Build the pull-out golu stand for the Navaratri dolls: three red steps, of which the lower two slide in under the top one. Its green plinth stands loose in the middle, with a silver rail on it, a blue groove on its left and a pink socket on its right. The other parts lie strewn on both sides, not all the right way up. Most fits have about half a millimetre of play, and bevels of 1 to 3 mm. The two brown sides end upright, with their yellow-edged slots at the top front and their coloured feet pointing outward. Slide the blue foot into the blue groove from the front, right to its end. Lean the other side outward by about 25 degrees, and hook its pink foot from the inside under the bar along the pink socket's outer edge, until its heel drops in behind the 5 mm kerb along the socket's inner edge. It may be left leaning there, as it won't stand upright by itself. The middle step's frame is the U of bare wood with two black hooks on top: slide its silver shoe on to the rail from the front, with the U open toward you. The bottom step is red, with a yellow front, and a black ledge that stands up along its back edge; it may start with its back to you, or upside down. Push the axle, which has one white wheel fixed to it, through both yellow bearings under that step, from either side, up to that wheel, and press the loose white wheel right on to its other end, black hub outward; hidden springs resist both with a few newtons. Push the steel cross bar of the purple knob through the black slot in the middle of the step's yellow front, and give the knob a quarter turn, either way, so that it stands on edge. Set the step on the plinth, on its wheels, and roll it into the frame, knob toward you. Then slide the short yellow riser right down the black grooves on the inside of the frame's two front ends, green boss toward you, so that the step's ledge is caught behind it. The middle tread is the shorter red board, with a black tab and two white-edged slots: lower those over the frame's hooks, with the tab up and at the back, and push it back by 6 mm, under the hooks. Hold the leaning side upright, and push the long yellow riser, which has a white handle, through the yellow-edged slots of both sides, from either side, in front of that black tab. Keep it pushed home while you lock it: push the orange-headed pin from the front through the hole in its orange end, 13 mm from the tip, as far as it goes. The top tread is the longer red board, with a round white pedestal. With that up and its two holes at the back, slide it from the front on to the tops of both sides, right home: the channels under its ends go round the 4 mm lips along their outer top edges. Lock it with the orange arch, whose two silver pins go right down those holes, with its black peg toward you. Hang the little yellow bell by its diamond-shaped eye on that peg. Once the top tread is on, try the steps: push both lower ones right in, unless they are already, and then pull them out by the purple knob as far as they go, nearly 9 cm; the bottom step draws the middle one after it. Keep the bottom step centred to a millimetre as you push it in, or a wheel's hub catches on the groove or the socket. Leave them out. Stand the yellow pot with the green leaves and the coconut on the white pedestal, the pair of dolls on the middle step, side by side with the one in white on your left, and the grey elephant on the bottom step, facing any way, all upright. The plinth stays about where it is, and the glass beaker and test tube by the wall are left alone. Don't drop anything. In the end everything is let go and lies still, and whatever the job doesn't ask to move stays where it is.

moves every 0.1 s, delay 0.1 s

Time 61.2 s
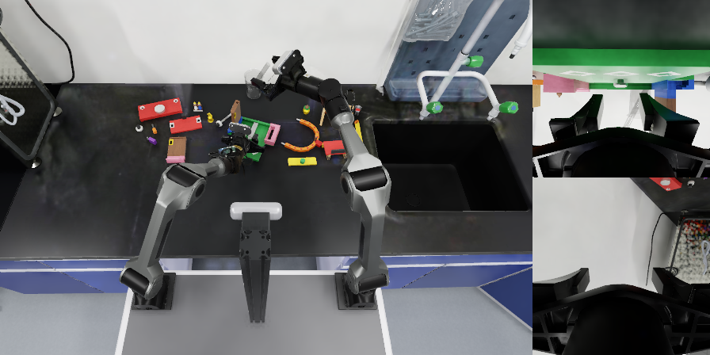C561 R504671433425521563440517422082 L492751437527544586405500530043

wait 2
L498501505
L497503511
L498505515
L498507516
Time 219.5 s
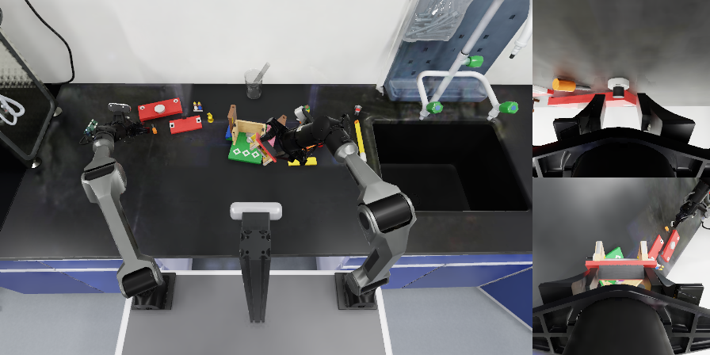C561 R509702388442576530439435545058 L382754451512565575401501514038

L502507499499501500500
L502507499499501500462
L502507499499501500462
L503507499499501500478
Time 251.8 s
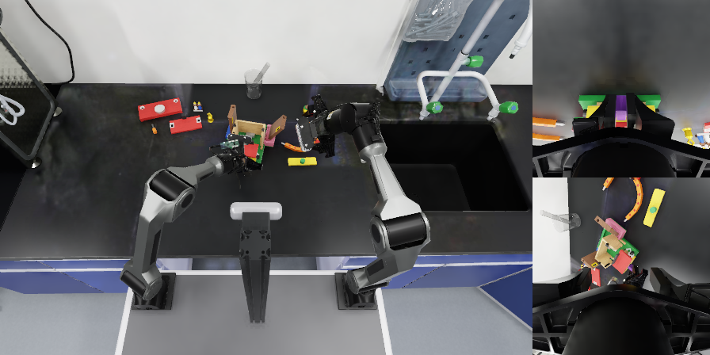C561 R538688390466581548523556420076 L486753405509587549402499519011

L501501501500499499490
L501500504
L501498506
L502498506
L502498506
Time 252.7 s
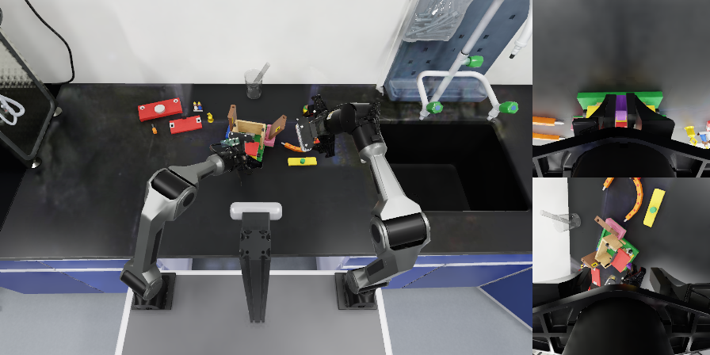C561 R538688390466581548523556420076 L486754408509587549402499519011

L502500502
L502500501
hold
hold
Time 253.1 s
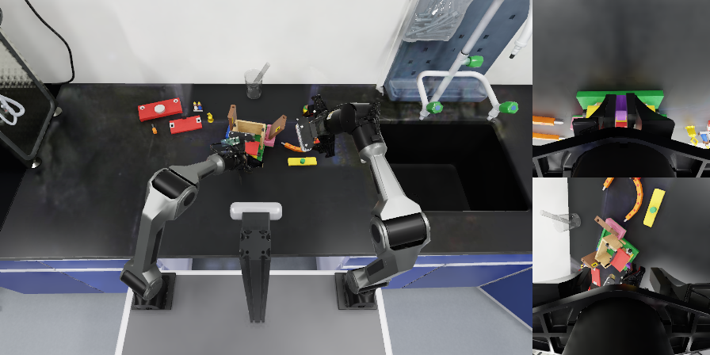C561 R538688390466581548523556420076 L487754408509587549402499519011

hold
hold
hold
hold
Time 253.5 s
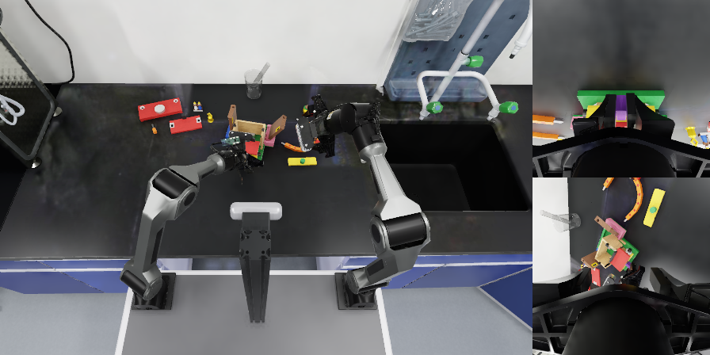C561 R538688390466581548523556420076 L487754408509587549402500518011

L501500506
L502499513
L503499519
L503499520
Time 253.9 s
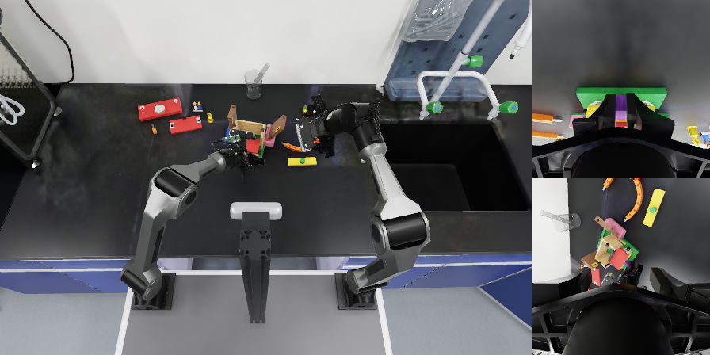C561 R538688390466581548523556420076 L488754412509587549402500518011

L502499514
L501499511
L501499511
L501499508
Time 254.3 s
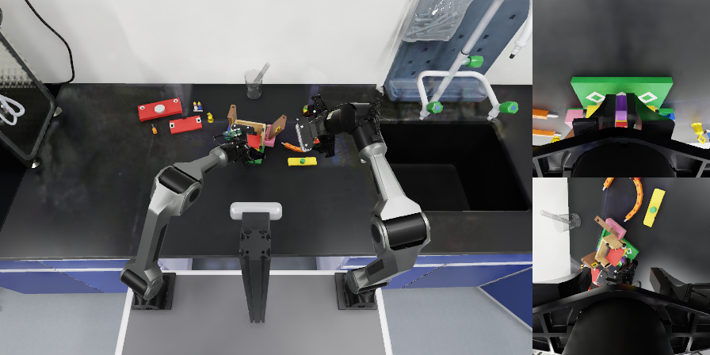C561 R538688390466581548523556420076 L489754417509587549402500518011

L501499507
L500499507
L500499505
L500499502
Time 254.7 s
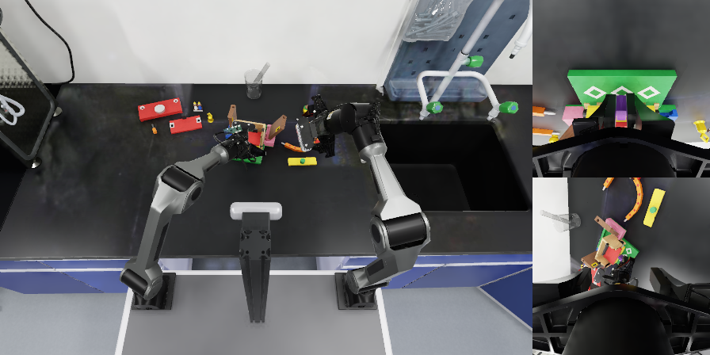C561 R538688390466581548523556420076 L489754419510587549402500519011

hold
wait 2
L499499501
L500499503
L500499505
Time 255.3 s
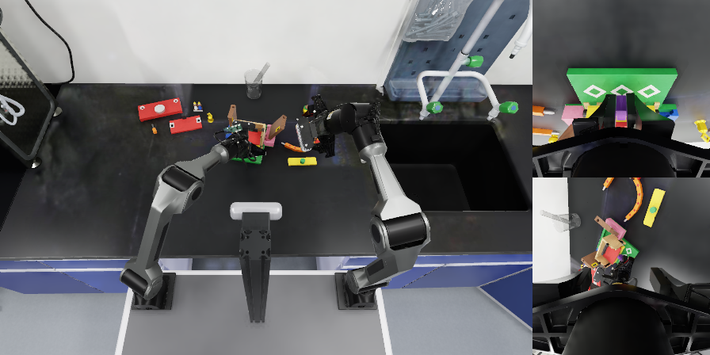C561 R538688390466581548523556420076 L489754420509587548402500519011

L500499507
L500499507
L500499507
L500499504
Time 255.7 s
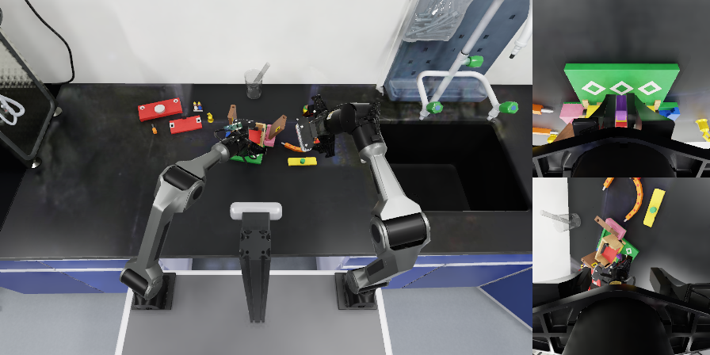C561 R538688390466581548523556420076 L490754422509587548402500519011

L500499502
hold
hold
hold
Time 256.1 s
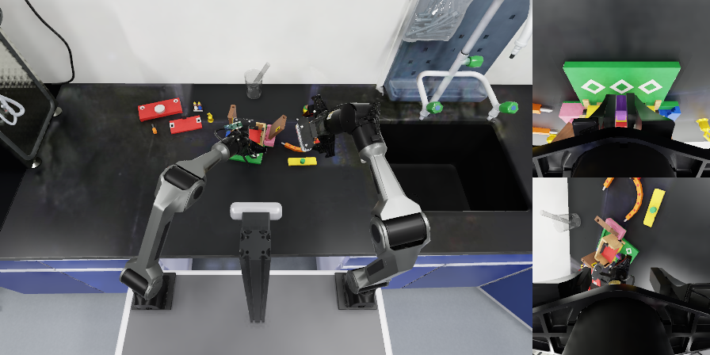C561 R538688390466581548523556420076 L490754422509587548402500519011

hold
L501498506
L503497511500499499490
L503497515
L503497516
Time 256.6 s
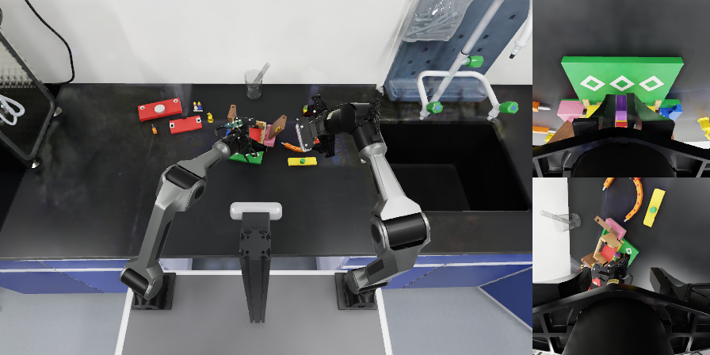C561 R538688390466581548523556420076 L490754425509587548402501518011

L503497513
L502497511
L502497509
L502497508
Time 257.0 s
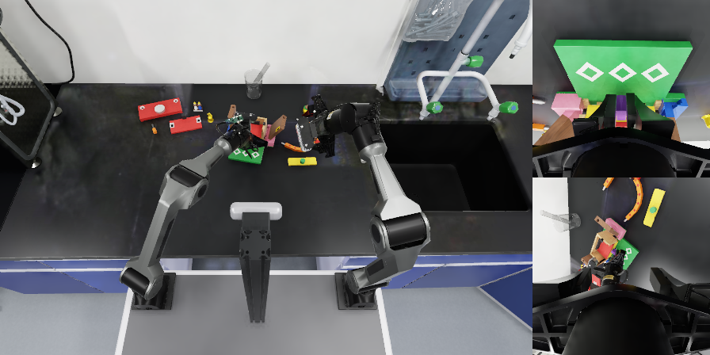C561 R538688390466581548523556420076 L491754429509587548402501518011

L502495507502500500490
L501493506
L501492506503500499490
L501490507504500499490
